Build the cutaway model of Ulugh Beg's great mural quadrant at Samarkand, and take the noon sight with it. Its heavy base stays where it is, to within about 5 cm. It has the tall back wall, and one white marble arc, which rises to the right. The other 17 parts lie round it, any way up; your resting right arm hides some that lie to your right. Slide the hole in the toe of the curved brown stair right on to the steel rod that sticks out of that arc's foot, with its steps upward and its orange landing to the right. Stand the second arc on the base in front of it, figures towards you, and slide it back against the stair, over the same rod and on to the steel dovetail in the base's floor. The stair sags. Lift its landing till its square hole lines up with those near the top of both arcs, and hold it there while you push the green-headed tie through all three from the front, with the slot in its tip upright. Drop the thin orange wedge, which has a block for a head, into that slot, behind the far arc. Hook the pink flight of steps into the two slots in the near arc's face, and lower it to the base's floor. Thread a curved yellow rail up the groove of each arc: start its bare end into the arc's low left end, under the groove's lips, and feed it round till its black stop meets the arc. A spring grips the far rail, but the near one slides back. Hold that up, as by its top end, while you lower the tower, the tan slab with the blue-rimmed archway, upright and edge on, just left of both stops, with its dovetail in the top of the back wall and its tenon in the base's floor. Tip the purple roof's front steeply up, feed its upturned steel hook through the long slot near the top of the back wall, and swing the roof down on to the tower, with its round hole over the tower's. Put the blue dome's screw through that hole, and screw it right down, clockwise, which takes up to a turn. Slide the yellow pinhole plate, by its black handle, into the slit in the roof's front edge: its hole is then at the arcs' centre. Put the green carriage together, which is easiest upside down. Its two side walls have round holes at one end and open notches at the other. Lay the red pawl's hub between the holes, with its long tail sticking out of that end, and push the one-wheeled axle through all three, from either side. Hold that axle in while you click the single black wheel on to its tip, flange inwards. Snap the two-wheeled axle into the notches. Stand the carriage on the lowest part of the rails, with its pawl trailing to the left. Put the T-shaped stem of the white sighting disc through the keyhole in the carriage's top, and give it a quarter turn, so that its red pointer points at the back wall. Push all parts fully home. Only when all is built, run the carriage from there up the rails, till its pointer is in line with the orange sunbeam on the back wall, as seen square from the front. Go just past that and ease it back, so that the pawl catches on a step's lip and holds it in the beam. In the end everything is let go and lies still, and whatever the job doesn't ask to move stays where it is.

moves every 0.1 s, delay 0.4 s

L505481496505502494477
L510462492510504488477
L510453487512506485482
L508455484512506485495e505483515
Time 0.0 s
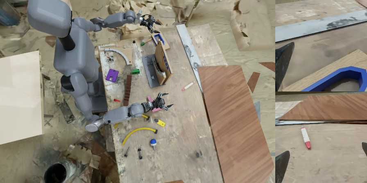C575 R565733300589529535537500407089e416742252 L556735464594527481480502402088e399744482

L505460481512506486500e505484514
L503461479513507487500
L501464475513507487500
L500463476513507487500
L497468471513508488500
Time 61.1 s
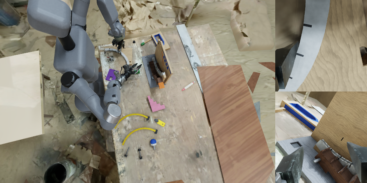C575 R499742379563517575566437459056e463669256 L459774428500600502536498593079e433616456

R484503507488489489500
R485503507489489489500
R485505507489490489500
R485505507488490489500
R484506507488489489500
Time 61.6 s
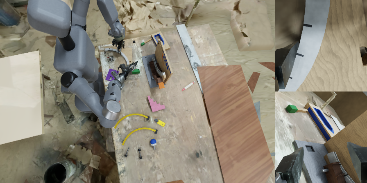C575 R491743384551522583558419486056e464661260 L459774428500600502536498593079e433616456

R484505507489489489500
R484506507489489489500
R484506507490489489500
R486505507491490490500e503488514
R489504505493493493500
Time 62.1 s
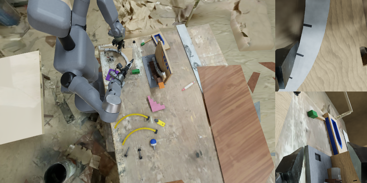C575 R483747387540530587541410513056e466653267 L459774428500600502536498593079e433616456

R491501505496495495500
R492501505497496496500
R493501504497496496500
R493500504497496496500
R493501504497497496500
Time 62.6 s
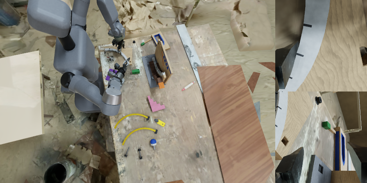C575 R477749390531537588524408530056e468647274 L459774428500600502536498593079e433616456

R493501504497497497500
R494501503498497498500
R497499502
hold
hold
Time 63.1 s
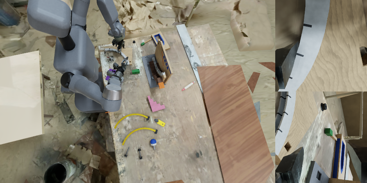C575 R474750391528540587516408536056e469645278 L459774428500600502536498593079e433616456

hold
L501489500
L501478499
L516480490496500500490
L528487483493501500490
L536491483493501499490
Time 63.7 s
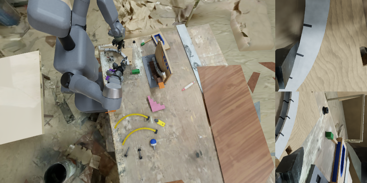C575 R473750392528540588514408537056e469644279 L458773428499600503536498593079e433616456

L523495490496501499490e507500491
L519496493495504499490e504500496
L519496495494506498490
L522496495493504497490
L516497495494504498490
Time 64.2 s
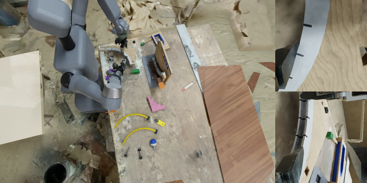C575 R473750392528540587514408537056e469644279 L468766422499600494537506593079e430615457

L511497496495503499490e504498491
L509496494492507500490e503499496
L508495497489512501490
L504495499489510502490
L498496501492507504490e503504502
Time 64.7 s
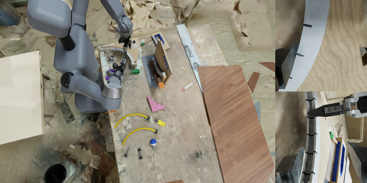C575 R473750392528540587514408537056e469644279 L475765419500599484546514588079e431617460

L495496500493506504490e506499493
L497497502495505503490
L499499502497503502490
hold
hold
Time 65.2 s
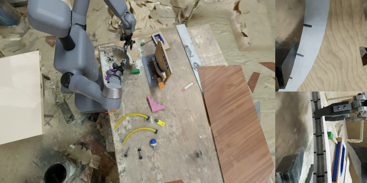C575 R473750392528540587514408537056e469644279 L475763418491595469559530575079e432619463

hold
hold
hold
hold
R504506511500500500486
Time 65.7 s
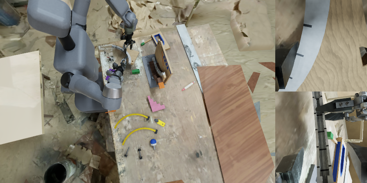C575 R473750392528540587514408537056e469645279 L475763419489594467561533572079e433620462

R506511520499501499486
R504510519500501499489
R502508516
R504507514
R504506513
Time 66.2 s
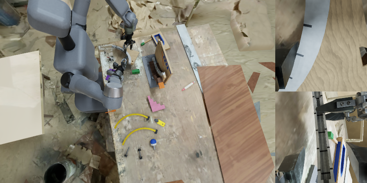C575 R475752395529540587514408538046e471646281 L475763419489594467561533572079e433620462

R502505509
R502504507
R503504507
R503504507
R503504507
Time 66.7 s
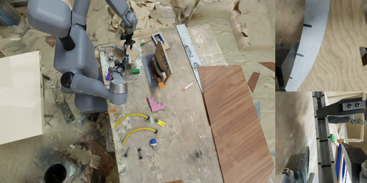C575 R476755402529540587514408537042e476652287 L475763419489594467561533572079e433620462

R502504507
R502503506
R501502503
hold
hold
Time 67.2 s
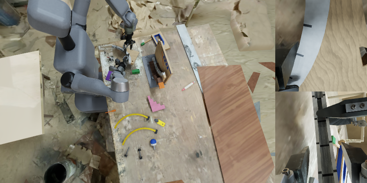C575 R477757405529540587514408537042e477654290 L475763419489594467561533572079e433620462

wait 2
R500501500500500500460
R500501500500500500460
R500500500500500500469
R500500500499500500483
R500500500499500500483
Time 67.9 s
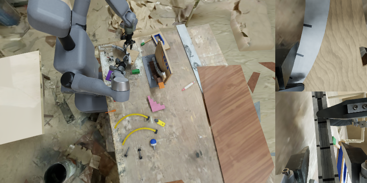C575 R477757406529540587514408537032e478654290 L475763419489594467561533572079e433620462

R500500500500500500483
R500501499
hold
hold
hold
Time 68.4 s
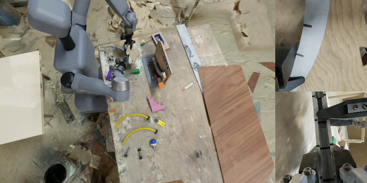C575 R477757406529540587514408537018e478654291 L475763419489594467561533572079e433620462

L500500500500500500514
L500500500500500500510
L500500500500500500509
R501497501
R501497502
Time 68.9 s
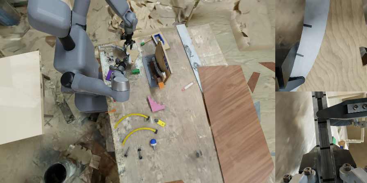C575 R477757406529540587514408537018e478654291 L475763419489594467561533572079e433620462

R501497502
R501497502
R500497501
R500497501
R500498501
R501498501
R501498501
R500498501
R500498501
R500498501
R501498501
R501498501
R500498501
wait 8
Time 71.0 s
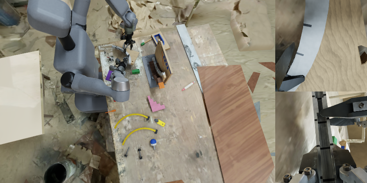C575 R477757406529540587514408537018e478655291 L475763419489594467561533572088e432619461

hold
L501491503
L502482507
L503470512502499500500
L503463514e477476480
L499455512505499500500e471468467
L494451513509498500500
L489448509509495500500
L487448507508494499500
L492469504505496499500e471483474
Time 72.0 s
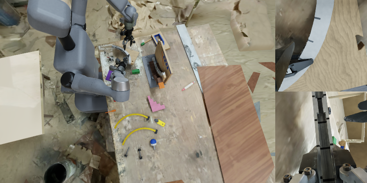C575 R477757406529540587514408537018e478654291 L474748423488594469560532574088e423611456

L498490502e490492483
L498501502
L498500501
hold
hold
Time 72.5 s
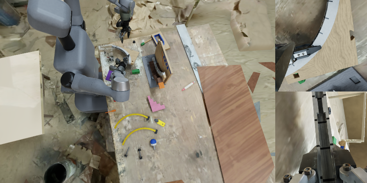C575 R477757406529540587514408537018e478654290 L471730425490597479555523580088e408601444

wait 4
R509492491496505506490 L500500500500500500492
R517483482491510511490 L500500500500500500492
R514481489495506506490 L500500500500500500494
R513481488495505505490
R515488476490508511490 Le501498493
R521483472488510510490 Le502498493
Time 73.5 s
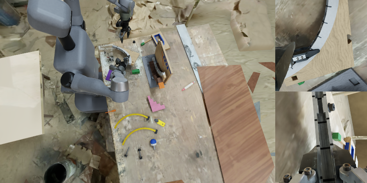C575 R480756402531549581525413542018e474649288 L470730425490597479555524580082e408601443

R523483472488510509490
R515489484493505505490
R518489483494505504490
R519495474490508509490
R519493480492507505490
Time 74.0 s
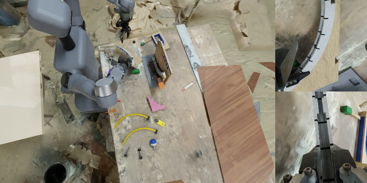C575 R487750391531568567546428552018e462633280 L470730425490597479555523580081e409600441

R521490482493507504490 L510509492496495496500
R519494475491509508490 L520518484493491493500
R520493480493507505490 L513517488494492495500
R523491480493508505490 L514517487494492495500
R522493474491510508490 L521520485493490492500
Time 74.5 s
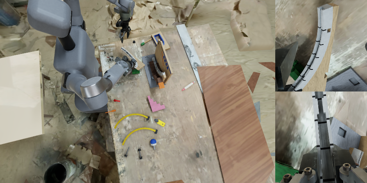C575 R493747381530579553559441555018e454625278 L473730424493597476553524581081e410601442

R523492480493508505490 L514518488495493494500e508510524
R524491480493509505490 L512518488494492495500e508513530
R523492475491511508490 L519519481492490493500
R523491480493509506490 L513518485494493495500
R523491482493509506490 L513518484494493495500e514515521
